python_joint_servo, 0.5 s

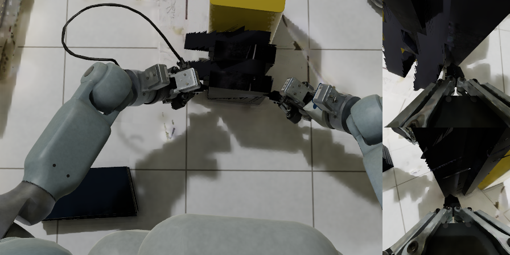R joints -59 57 1 77 -1 -8 -45, 409 -117 79, 28 63 -72, 92 -40 1, 0. L joints 55 -66 1 -75 9 12 48, 416 24 80, 21 -66 -72, -95 -30 0, 0. Camera 99 36 1434, 16 1 -99, 7 -100 0
right.servo_j([-1.029, 0.993, 0.021, 1.343, -0.016, -0.140, -0.784])
right.gripper.move(0.000)
left.servo_j([0.962, -1.153, 0.012, -1.312, 0.163, 0.207, 0.832])
left.gripper.move(0.000)

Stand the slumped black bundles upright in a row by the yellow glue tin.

right.servo_j([-1.016, 1.014, 0.016, 1.332, -0.014, -0.134, -0.782])
left.servo_j([0.951, -1.142, 0.002, -1.284, 0.141, 0.160, 0.852])
